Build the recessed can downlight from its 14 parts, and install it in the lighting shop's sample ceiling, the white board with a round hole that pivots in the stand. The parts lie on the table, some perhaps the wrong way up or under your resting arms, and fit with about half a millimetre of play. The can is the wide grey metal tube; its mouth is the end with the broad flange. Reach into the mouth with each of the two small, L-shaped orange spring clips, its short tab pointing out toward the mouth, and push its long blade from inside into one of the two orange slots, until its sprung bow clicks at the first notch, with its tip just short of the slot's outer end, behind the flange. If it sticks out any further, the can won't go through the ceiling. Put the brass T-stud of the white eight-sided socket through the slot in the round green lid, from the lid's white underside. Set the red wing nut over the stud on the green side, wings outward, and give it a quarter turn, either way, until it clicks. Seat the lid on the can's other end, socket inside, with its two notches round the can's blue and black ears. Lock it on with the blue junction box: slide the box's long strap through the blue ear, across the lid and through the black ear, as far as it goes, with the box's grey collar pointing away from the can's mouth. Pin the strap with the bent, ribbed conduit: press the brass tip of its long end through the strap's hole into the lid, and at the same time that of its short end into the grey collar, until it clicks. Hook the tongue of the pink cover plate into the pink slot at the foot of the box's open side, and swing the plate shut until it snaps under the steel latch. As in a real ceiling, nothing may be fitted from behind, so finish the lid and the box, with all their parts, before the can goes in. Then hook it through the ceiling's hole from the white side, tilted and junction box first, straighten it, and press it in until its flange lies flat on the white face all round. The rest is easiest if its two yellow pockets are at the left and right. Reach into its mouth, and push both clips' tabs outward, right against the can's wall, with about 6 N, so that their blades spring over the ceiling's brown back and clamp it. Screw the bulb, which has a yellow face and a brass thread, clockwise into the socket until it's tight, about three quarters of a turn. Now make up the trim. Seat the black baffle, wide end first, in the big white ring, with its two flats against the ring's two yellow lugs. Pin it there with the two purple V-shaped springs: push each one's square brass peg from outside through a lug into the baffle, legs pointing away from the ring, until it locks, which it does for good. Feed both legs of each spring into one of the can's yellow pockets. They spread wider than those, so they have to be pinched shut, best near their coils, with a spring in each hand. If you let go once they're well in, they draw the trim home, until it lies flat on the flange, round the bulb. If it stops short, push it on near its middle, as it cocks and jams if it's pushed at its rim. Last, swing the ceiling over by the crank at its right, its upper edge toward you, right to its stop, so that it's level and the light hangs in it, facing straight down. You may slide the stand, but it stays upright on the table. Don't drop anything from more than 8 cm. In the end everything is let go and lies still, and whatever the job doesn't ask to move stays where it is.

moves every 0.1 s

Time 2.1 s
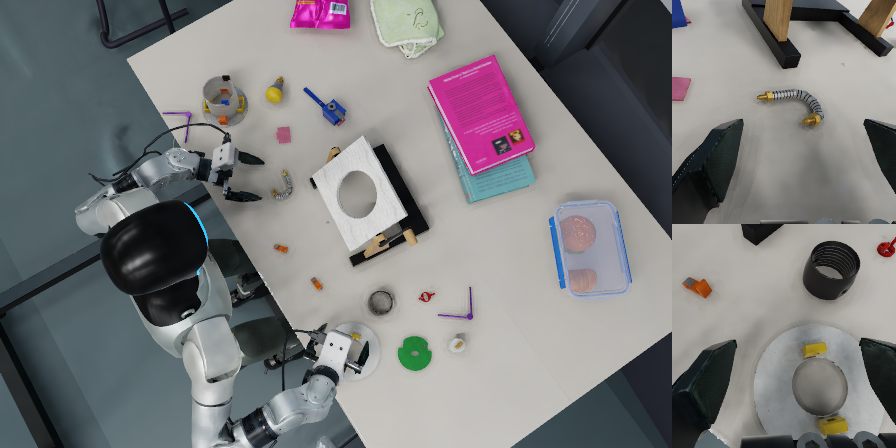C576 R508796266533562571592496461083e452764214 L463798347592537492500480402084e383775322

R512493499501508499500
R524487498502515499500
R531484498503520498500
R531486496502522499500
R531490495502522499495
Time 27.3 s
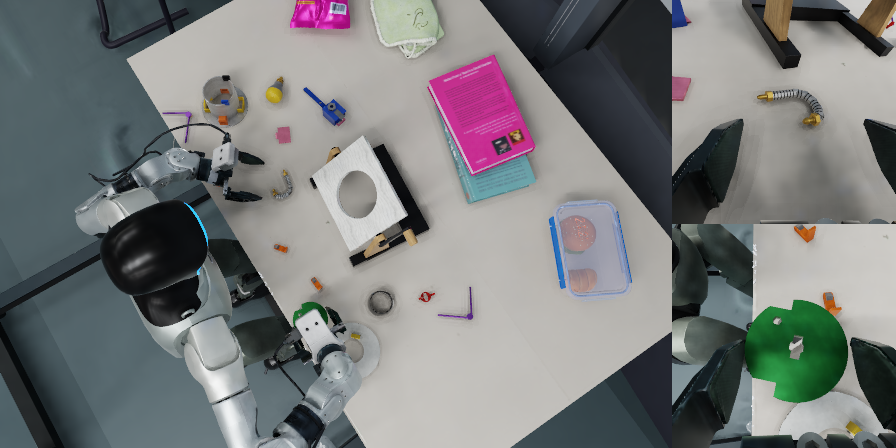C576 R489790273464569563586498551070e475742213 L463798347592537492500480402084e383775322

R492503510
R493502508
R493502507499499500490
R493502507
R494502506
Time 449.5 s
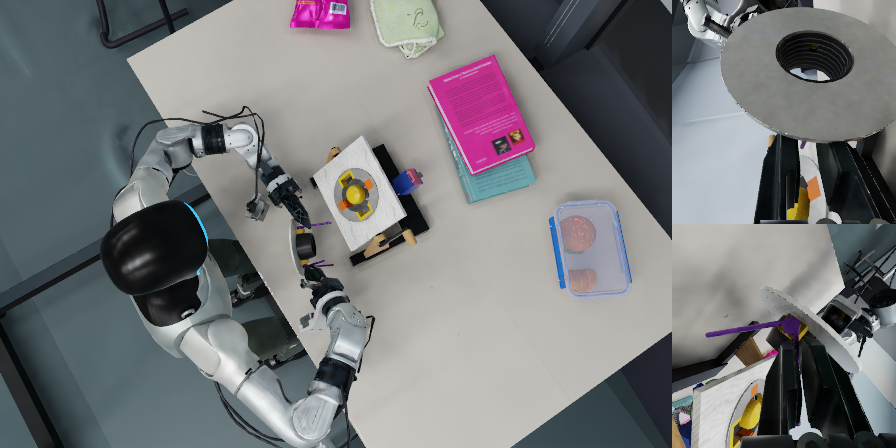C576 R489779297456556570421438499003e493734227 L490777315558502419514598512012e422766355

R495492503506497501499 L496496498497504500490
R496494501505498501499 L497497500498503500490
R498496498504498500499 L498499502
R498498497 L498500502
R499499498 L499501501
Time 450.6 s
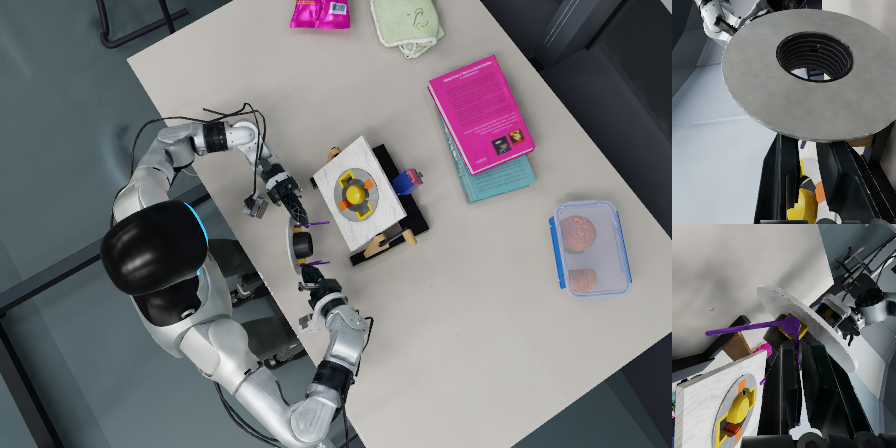C576 R487777297453551572422438493003e492733227 L489775315555498417516598508012e423765355

L500502501
L500502501
L500502501
L500502501
L500502501
L500502501
R501501500 L500502501
R501501501
R501500501499500500514
R500500501499500500512
R500500501500501500507
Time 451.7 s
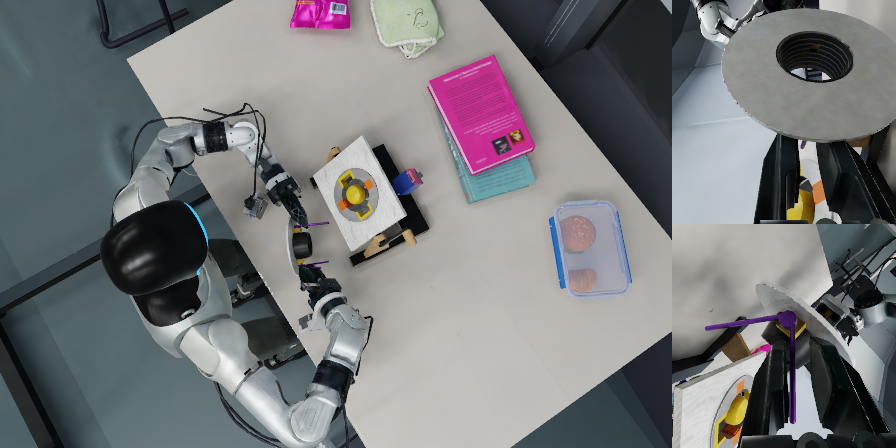C576 R487777297453552571422438493014e492733227 L489775315555499416515598509012e423765355

hold
hold
hold
R502499498
R503497495
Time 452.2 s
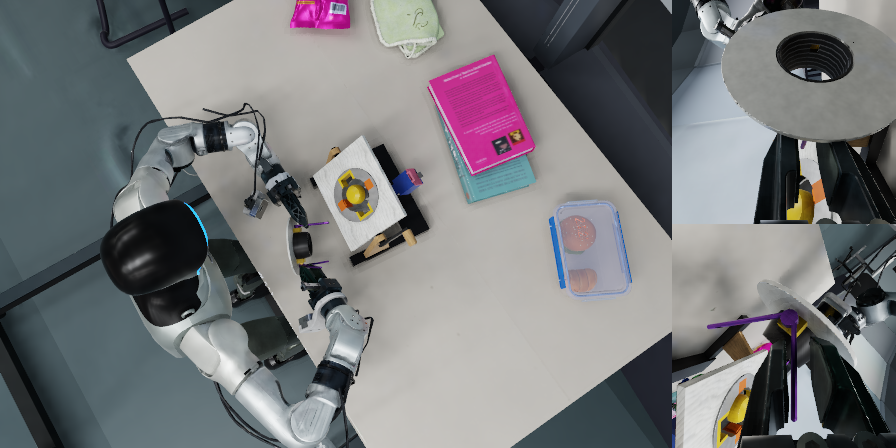C576 R487777296454552572422438494014e492733226 L489775315555500417515598509012e423765355

R504496494
R504496493 L500499499
R505496493
R505497494
R503499496 L500498499
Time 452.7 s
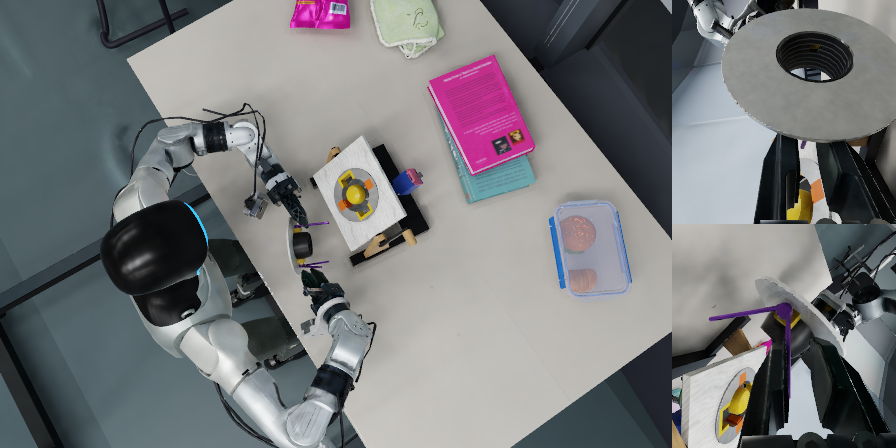C576 R489775294453551572422438494014e491732225 L489776315555500417515598510012e423766355

R502500498
R502500499
hold
hold
hold
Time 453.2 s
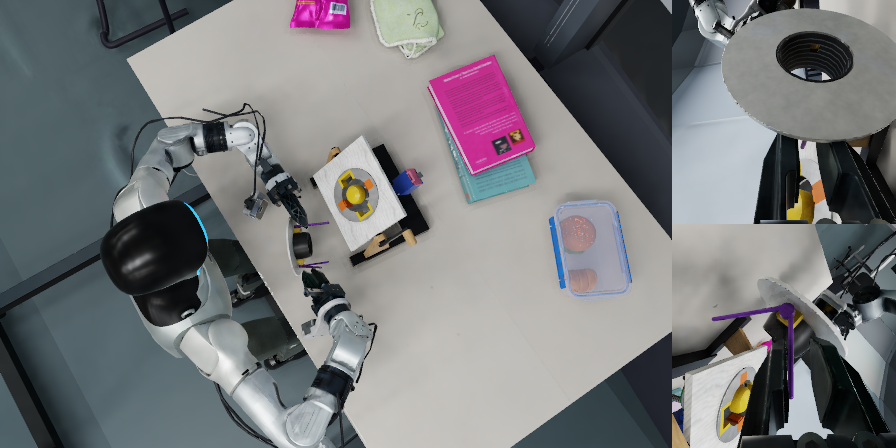C576 R489775294453551572422438494014e491732225 L489775315555499417515598509012e423765355

hold
hold
R500498505502502507508 L498497505498497501490
R500496511505504514508 L495495510497493503490
R499494515506506519512 L493492514495491503490
R499494515505507521509 L494490514495491503490
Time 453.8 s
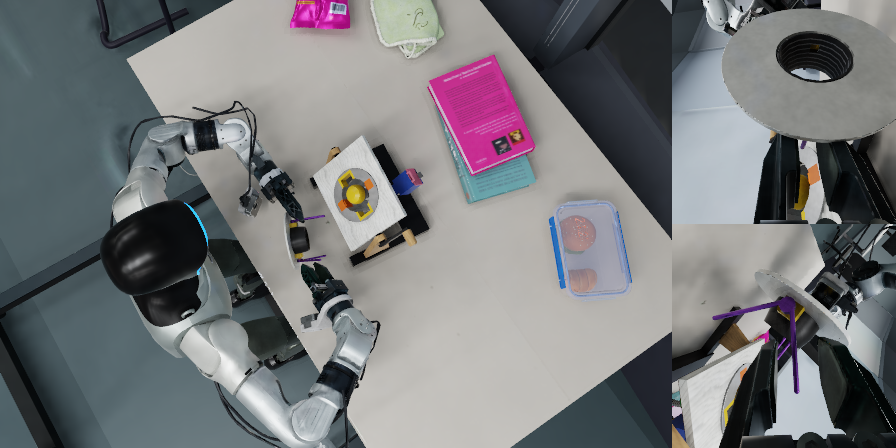C576 R489773298450541577431428494026e492735227 L487774319562499421510599507012e418765355

R499494515505508521512 L494490514495491503490
R499494515505508521509 L494490514495491503490
R499494515504509521512 L493490514495490503490
R499495515503509521509 L494490514495490503490
R498495515502509521512 L494490514495490503490
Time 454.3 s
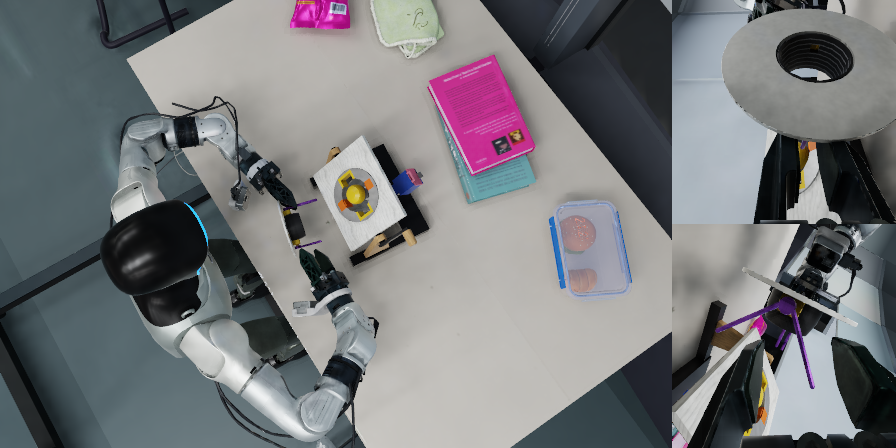C576 R489771304451522584452412495044e494739229 L484772324571498430504600501012e409763356

R498495515502509521509 L494489514495491503490
R498494515501510521512 L493490515495491503490
R498494515501510521509 L493490514495491503490
R497494516501510521512 L493491514495490503490
R496494516500510521509 L493491514495490503490
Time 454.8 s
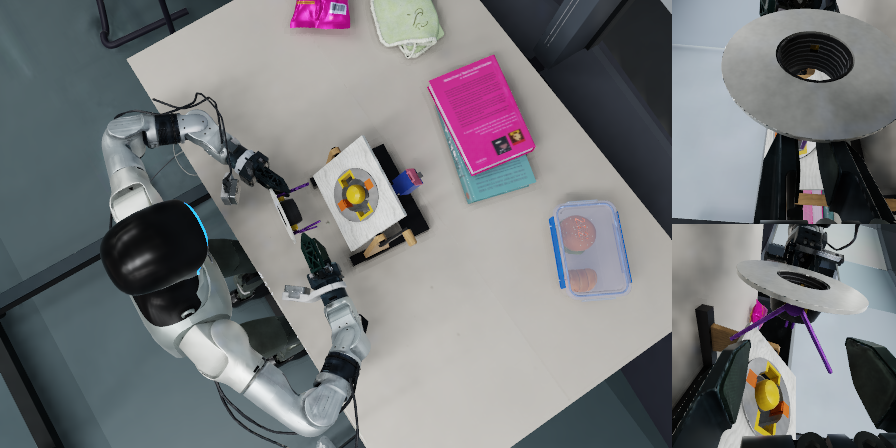C576 R489769310460507591479402499063e495744231 L480768330581498441498600494012e401758356

R497496510500506514505 L496493510497494502490
R497496509499506513509 L496493509498495501490
R496497509499506513508 L495495508498495502490
R495496510499506513500 L495495509497494503490
R495497507500503509500 L497495506498496501490
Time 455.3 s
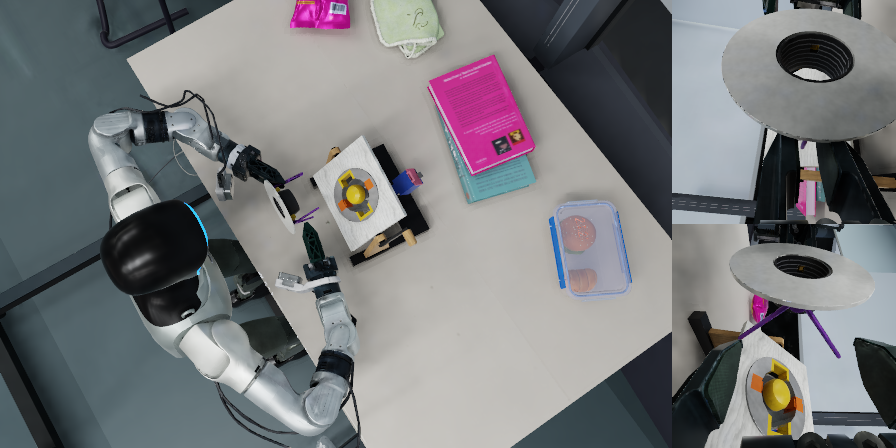C576 R489767315470502595499400501075e494746231 L478766335586499449494599488012e396753355

R496498506499503508509 L497496506498496501490
R495499506499504510509 L496497507498496501490
R495498507499505511500 L496497508498495502490
R495498508498505511500 L496496508498495501490
R495498506499503508500 L497497505499496501490
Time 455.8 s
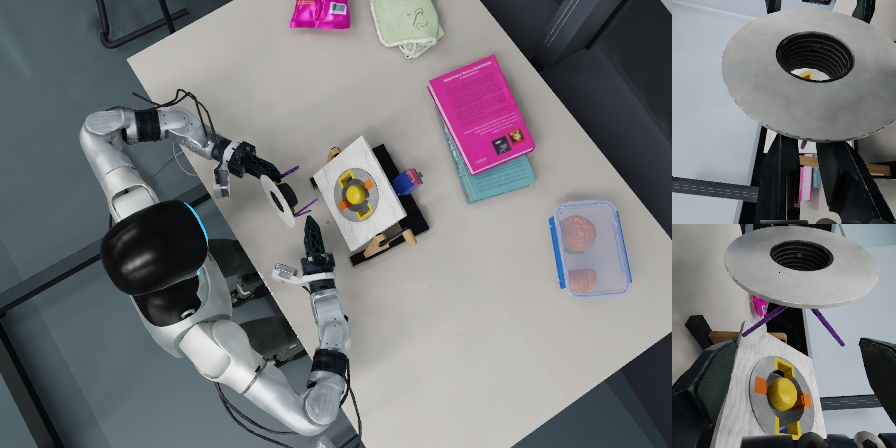C576 R489767317478500597510401503083e494747231 L476764337589500455493599485012e393750355

R495499503499501505500 L499498503
R495500501
R495500500
R496500500
R496500500
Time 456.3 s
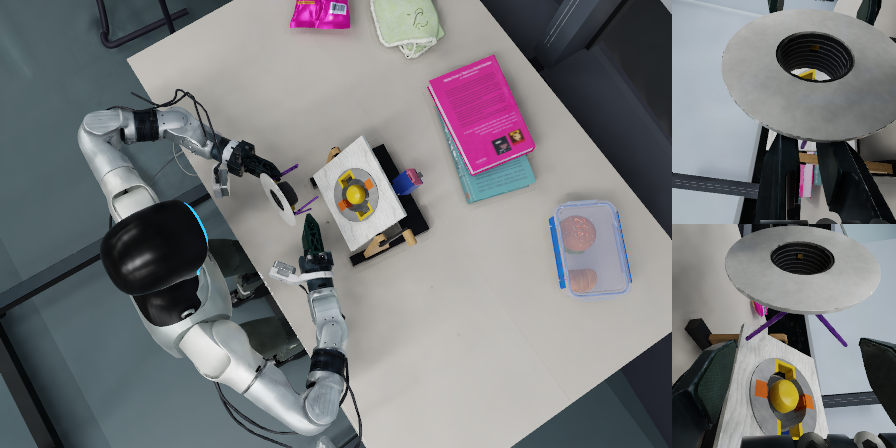C576 R488766318478500598513401503083e494748231 L476764338590499456493599484012e393749355

R497501500
R498500500
hold
Re498505499
Re498505499
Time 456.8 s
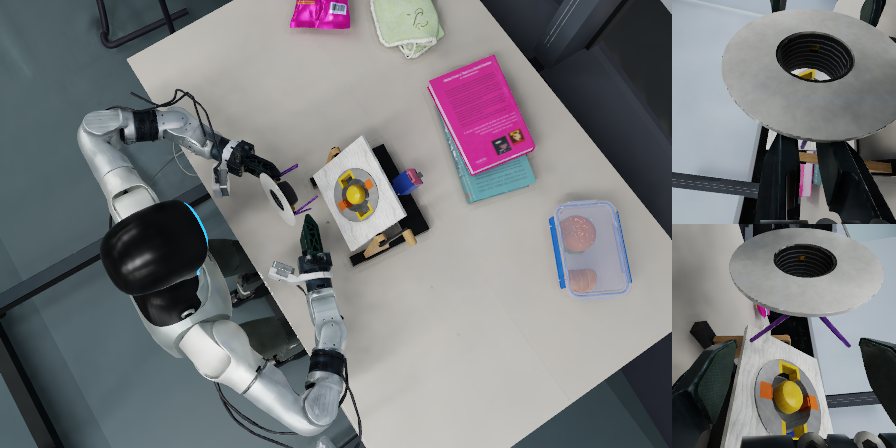C576 R488767318478501598515401504083e494748231 L476764338590499456493599484012e393749355

R500498501
hold
hold
hold
hold
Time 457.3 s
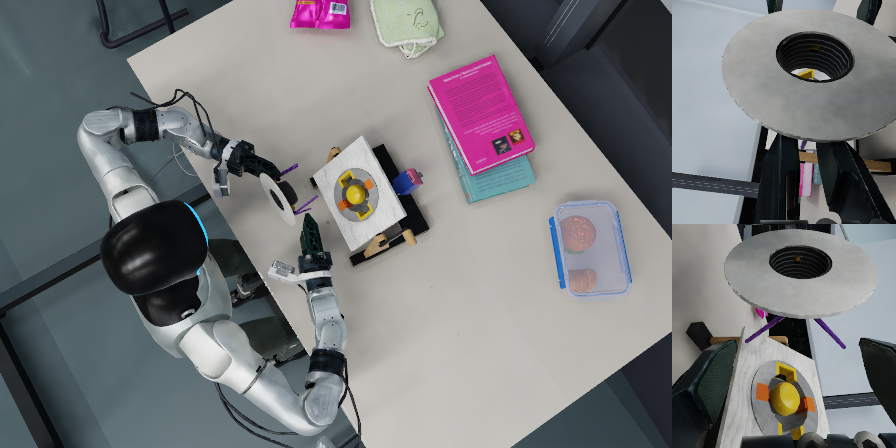C576 R488766318478500598514401503083e494749231 L476764338590500456493599485012e393749355

hold
hold
R497498504500499501500
R494496507500498501500
R495495507
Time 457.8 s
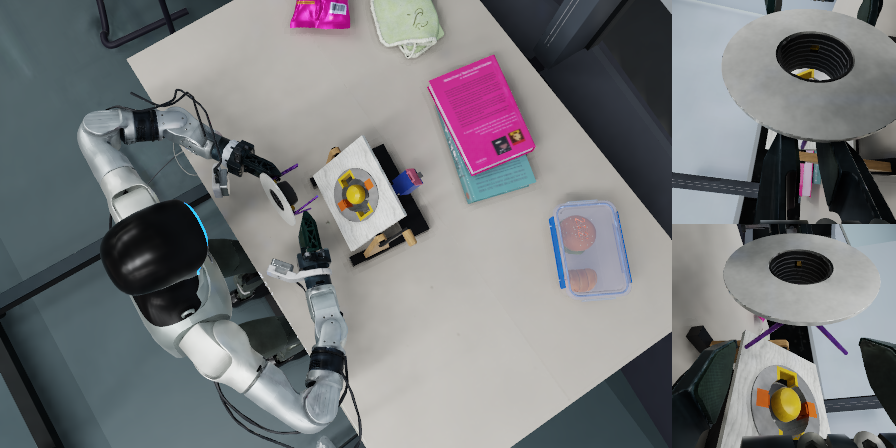C576 R487766319477500597514401504083e494749232 L476764338590500456493599485012e393749355

R497496507
R498497508
R497497508
R498498505
R498499506
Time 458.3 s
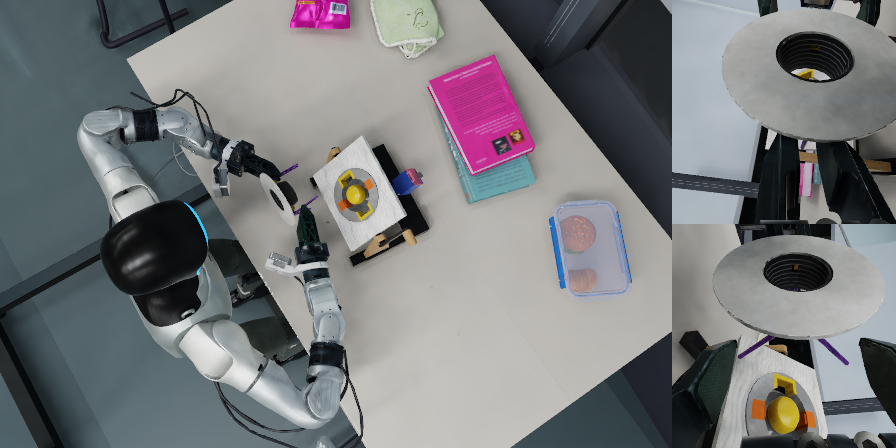C576 R486766322476500597514401504083e495751234 L476764338590500456493599485012e393749355

R498499507
R498499507
R500500503
hold
hold
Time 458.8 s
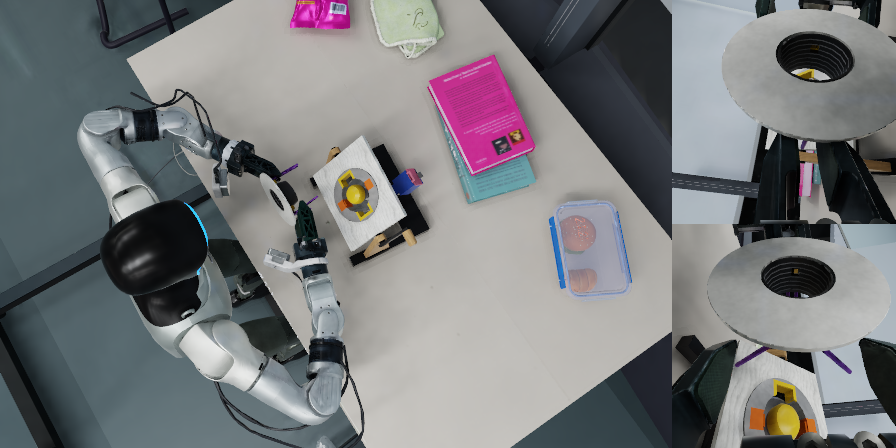C576 R485765324476500597514401503083e495752235 L476764338590500456493599485012e393749355

hold
R501500501499500500460
R500499501500500500460
R500499500500500500460
R500500500500500500460
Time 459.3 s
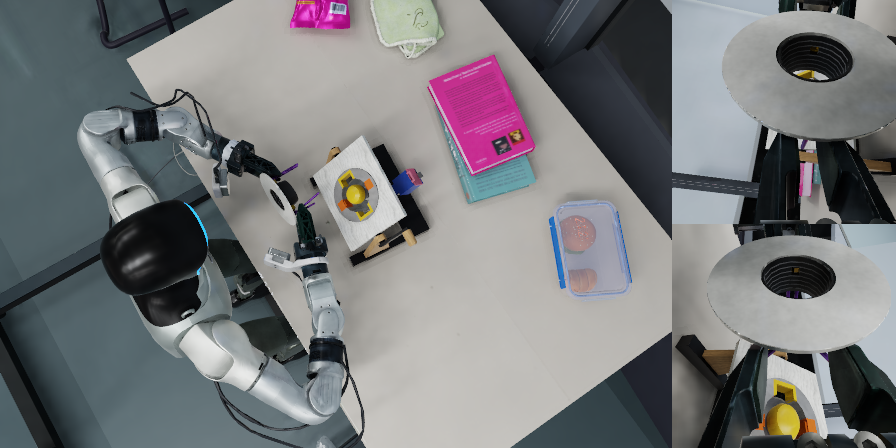C576 R485765324476500597514401504029e495752235 L476764338590500456493599485012e393749355

R500500500500500500463
R500500500500500500480
R500500500500500500489
R500500500500500500489
R500500500500500500489
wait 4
R498499502 L502500497
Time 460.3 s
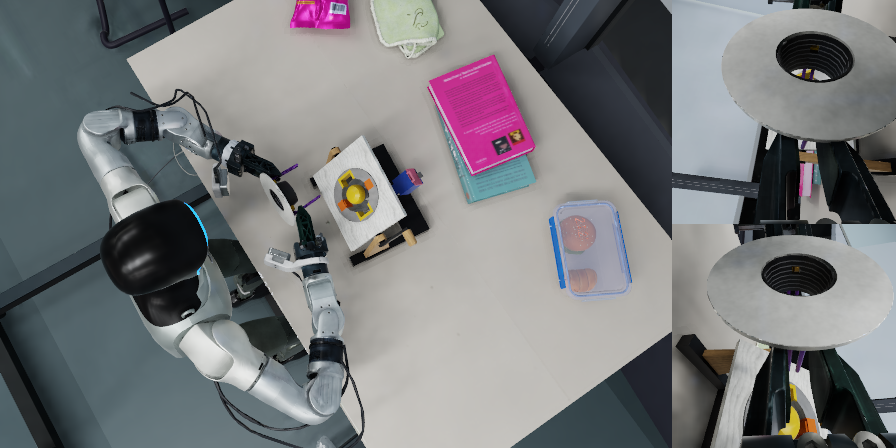C576 R485766324476501597514401504012e495752235 L476764338590500456493599485012e393749355

R496499505 L503500495
R494499507 L505500493
R491498508 L504500490
R490498506 L502500489
R488497505501496501490 L500500488499504500490
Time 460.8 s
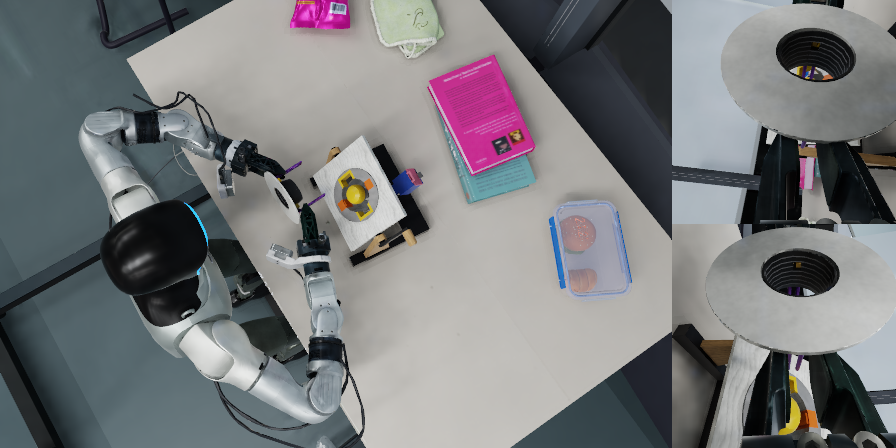C576 R488766325482502598514401504012e495752235 L478764339592500461494599486012e393750355

R486496504501495501490 L499499486499505500490
R485496503501494501490 L498499486499505500490
R484496503501494501490 L498498486499506500490
R486496501502494501490 L496498488499506500490
R487496499502494501490 L494498490499506500490
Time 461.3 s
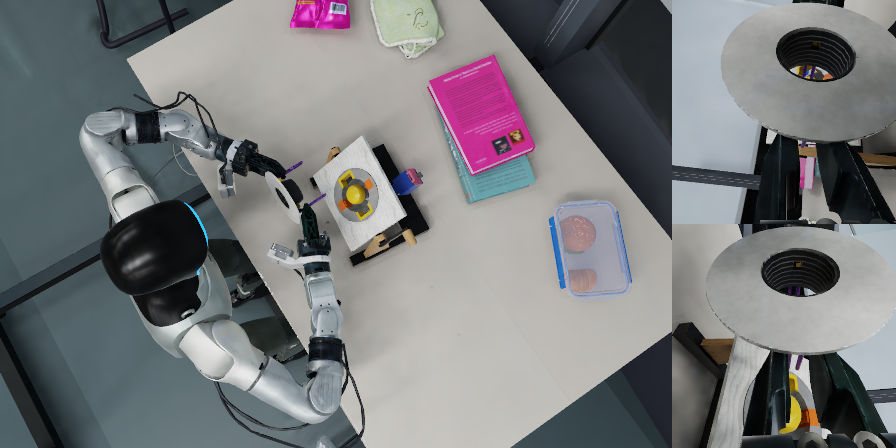C576 R488766325482502598514401504012e495752236 L479764339592500461494599486012e393750355

R489497497501494501490 L493498492499505500490
R492496496501495500490 L493497495499505499490
R494496497502496500490 L495497497499503499490
R496497499 L498498498
R498498500
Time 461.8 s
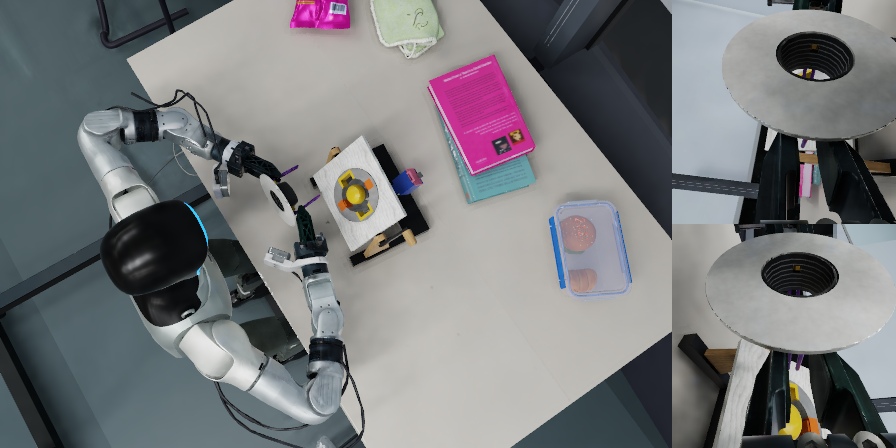C576 R485766324477501597515401505012e495752235 L476764337590500456493599485012e393749355

R499498500
R498498500
R498498500
R498498500
R498499500
R498499500
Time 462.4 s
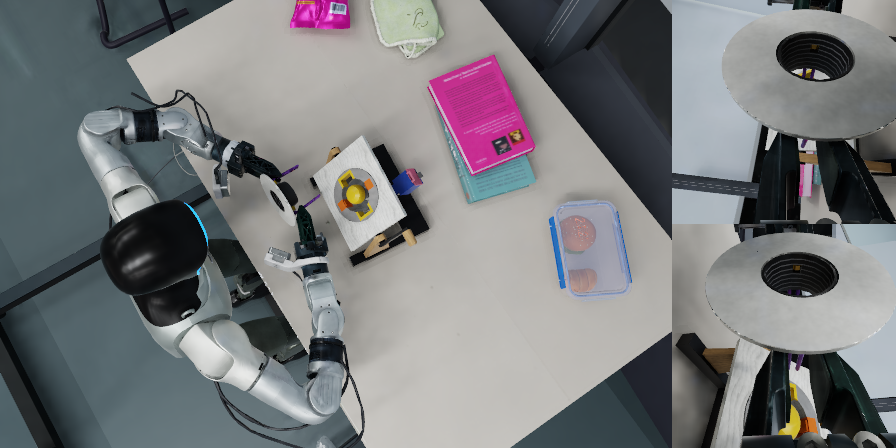C576 R485766324477501597514401504012e495752235 L476764337590500456493599485012e393749355

hold
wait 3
R502499499496500506504 L504500500495502505490
R505499498491501511500 L508501499491503510490
R507499497488502514508 L510502498487503514507
R507500497487502515500 L510503498486502516500
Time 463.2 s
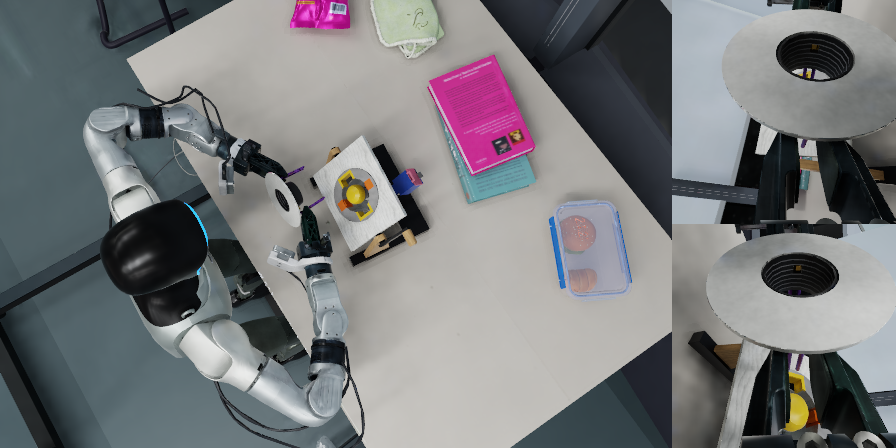C576 R488765323479507597525404513012e496749234 L480764337588506453482596478012e396748357

R511498497487502515500 L513501498486503516500
R514496497488502516500 L517500497485503515500
R519494496488502516500 L521498496485503515500
R521494496488502516500 L523498496485502516500
R523492496489502515500 L524496495486502515500
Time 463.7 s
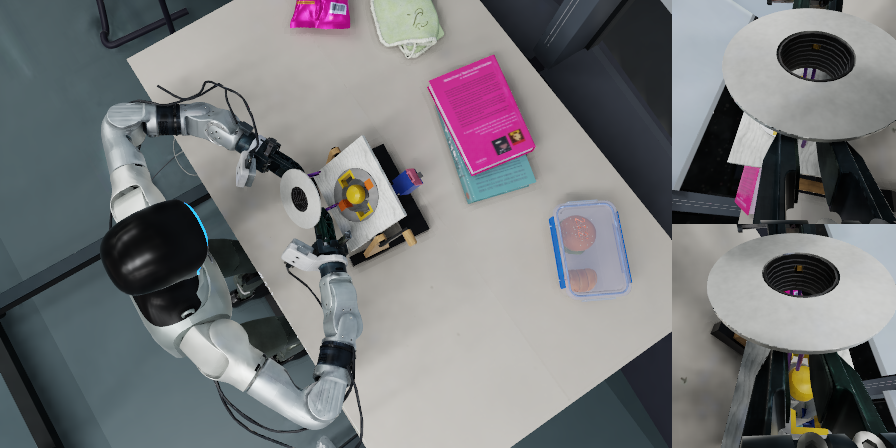C576 R496764322480521596546416528012e497744234 L489763336584517448460584462013e404750359

R521493496490502513500 L522497495487502513500
R518493497492502511500 L518497496489502510500
R515494497494501509500 L515497496491502508500
R513493498495501507500 L513496497493502506500
R512493498496501505500 L511496497495502504500
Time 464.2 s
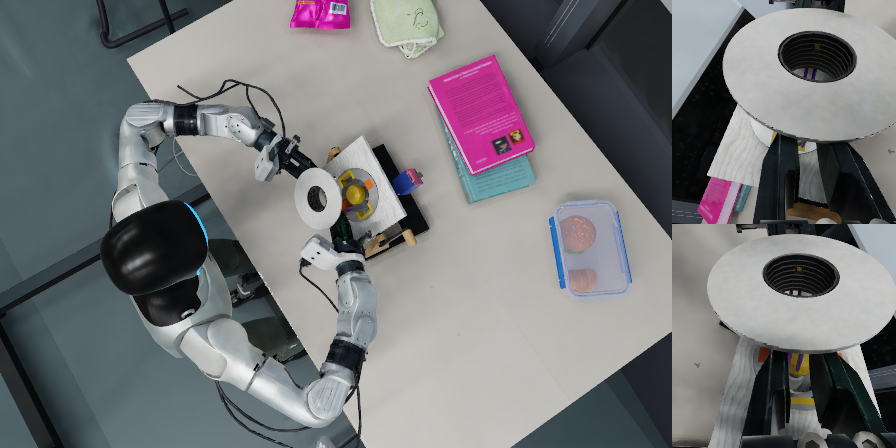C576 R503762320479529593558427536012e497741235 L496762335580521444448572453013e412752361

R510494499497501504500 L509496497496502503500
R510495499498501504500 L509496497496501503500
R510494499498501504500 L509496497496501503500
R510494499498501504500 L509496497496501502500
R508494500498501502500 L506496498497501501500
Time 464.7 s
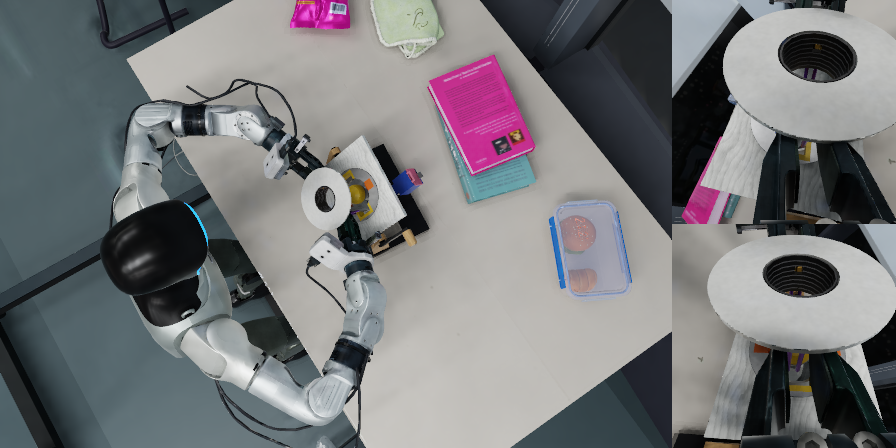C576 R506761320478532592562432539012e498741236 L499761334578523442444566450013e416753361

R505495500 L504496498
R504496501 L502496498
R503496500 L502497498
R503496500 L502497498
R503496500 L502496498
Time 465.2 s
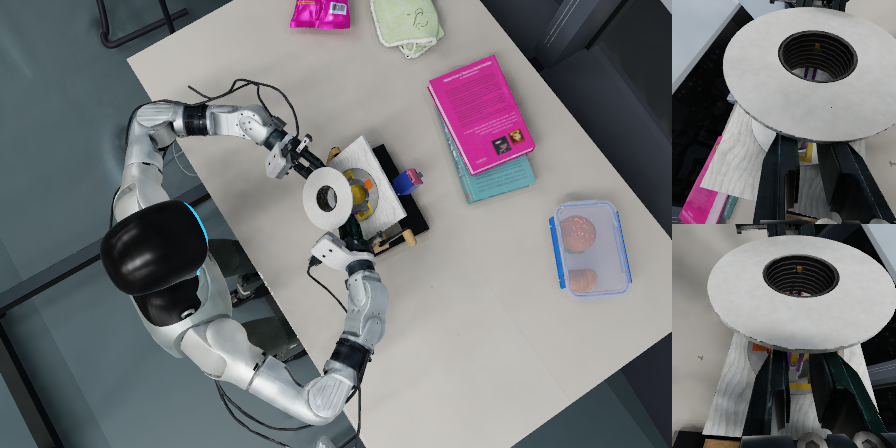C576 R507761320478532592563432539012e498740236 L500761334578523442444565450013e417753361

R502497501 L501497498
R502498501 L500498498
R501498500 L500499498
hold
hold
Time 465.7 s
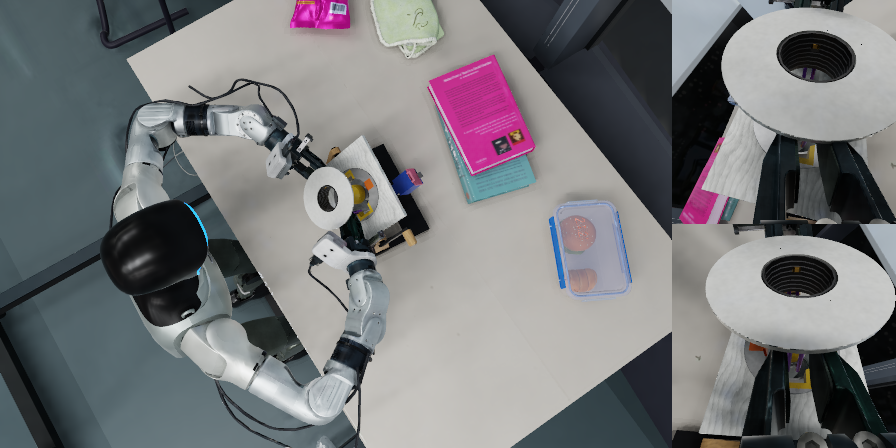C576 R507760320478532592563432538012e498740236 L500761334578522442444566449013e418753361

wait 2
R501502501501501501500 L502501500502506500500
R502505502 L504503500504512500500
R503507503503501501509 L505505500505515499509
R502508503 L503507499506516499500
R502508503 L502507498505511499500
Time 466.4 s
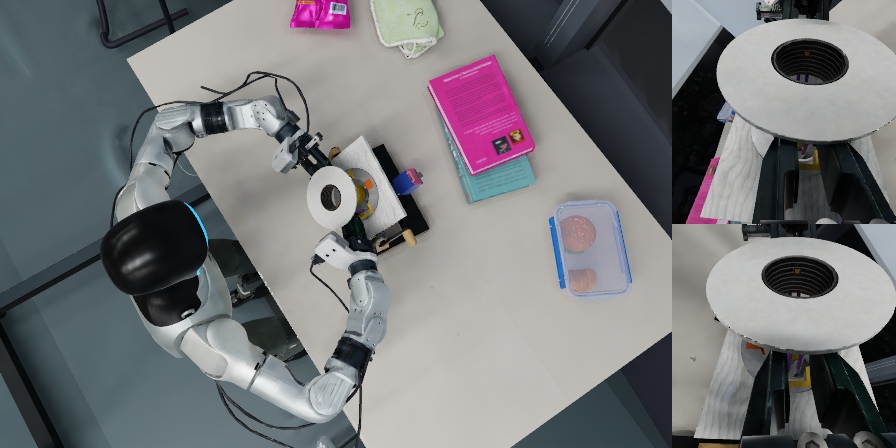C576 R508761320479529593564432536013e498742237 L503761334568524430437568462013e425755360

R503508503 L503508502503505500500
R502507502 L502508501
R503508501 L503508501
R504509501 L504507501
R503508501 L503506502
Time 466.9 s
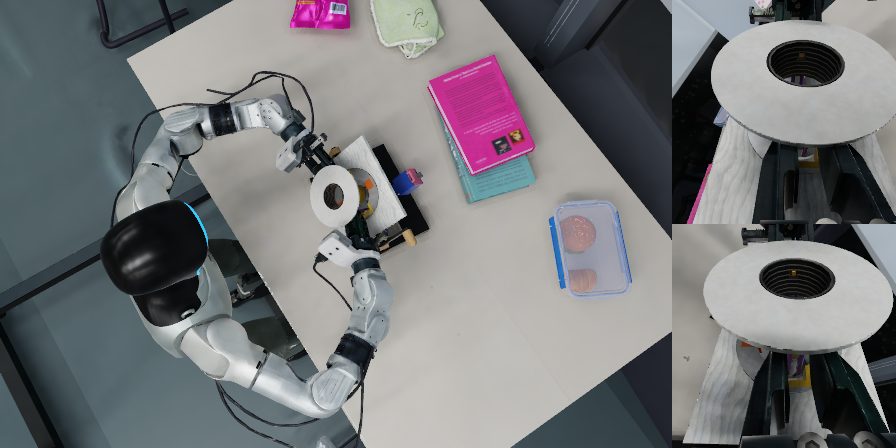C576 R510763322479528594564431535013e499744238 L504764334566524429436569465013e429757359

R501507500 L501504501
R500506499 L500503501
R500505499 L500502500
R500505499 L500502500
R500505499 L500502500
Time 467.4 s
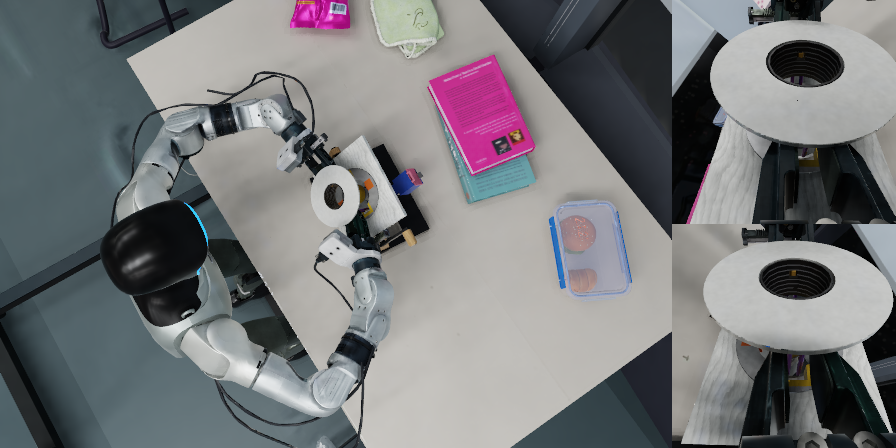C576 R510763322479528594564431535013e499744239 L504764334565525428436569465013e429757358

R500504499
R500503499
R500502499
R500502499
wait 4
R501501499 L501500501
R502501499
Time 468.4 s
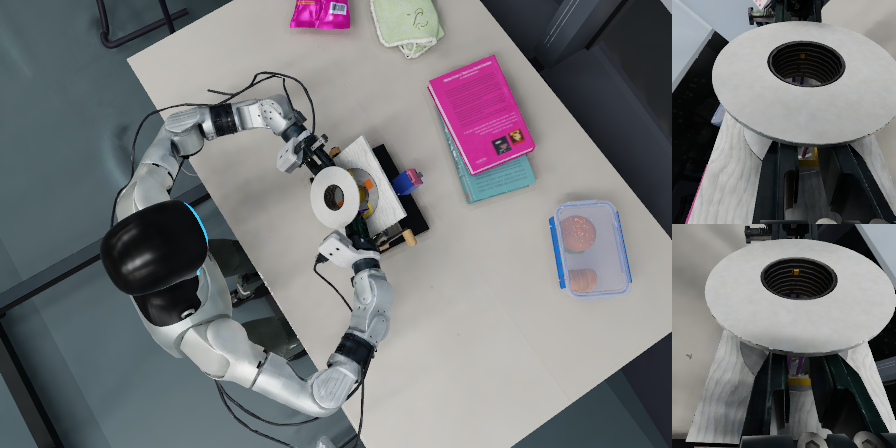C576 R510764322479529593564432536013e499744239 L504764334565526429436569466013e429757358

R503501499 L502500502
R504501499 L501501502
R503501499 L501501502
R503501499
R502500499
